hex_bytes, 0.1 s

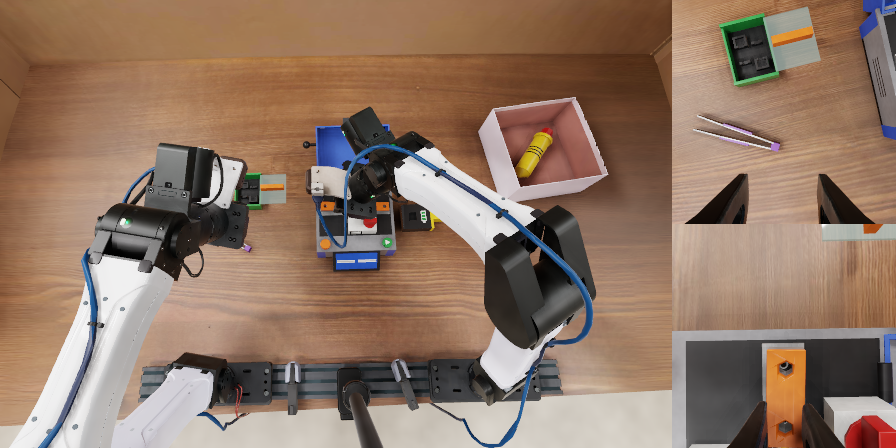R 8 705 268, -44 90 1, 0 -1 100, 18. L -172 595 204, 8 91 40, 98 0 -20, 35. Camera 787, 0 95 31, 100 0 0

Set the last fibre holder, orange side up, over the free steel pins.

7EE7FE81C800800800E06800800800800800800A12
